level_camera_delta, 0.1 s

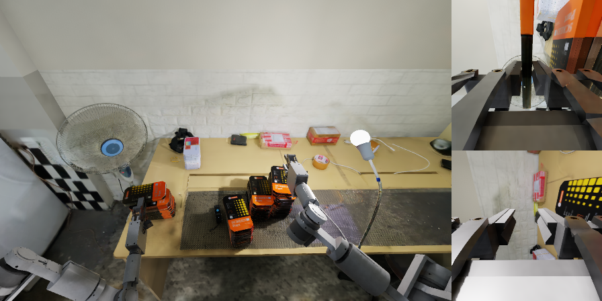R 266 594 615, 6 33 94, -2 94 -33, 33. L -365 733 498, -19 -1 98, 4 100 1, 14. Base. Camera 920, 0 65 76, 100 0 0

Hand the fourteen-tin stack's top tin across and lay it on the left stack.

R515551507477509503501 L500500500500500500486 B500500500
